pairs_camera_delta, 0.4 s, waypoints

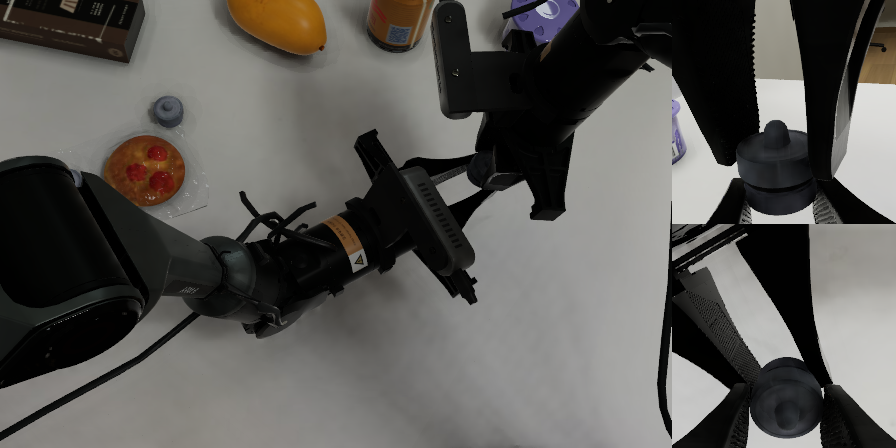R 137 -54 679, -25 39 89, -5 -92 39, 29. L 127 -41 705, 83 -43 36, 52 83 -22, 26. Camera 708, 10 -38 -92

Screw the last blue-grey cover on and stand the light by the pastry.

R: position x=+0 y=-1 z=+0 rotation rx=-12.8 ry=+19.1 rz=+45.3 grip=-12 | L: position x=+1 y=-1 z=-2 rotation rx=+0.7 ry=+1.0 rz=+0.0 grip=-22
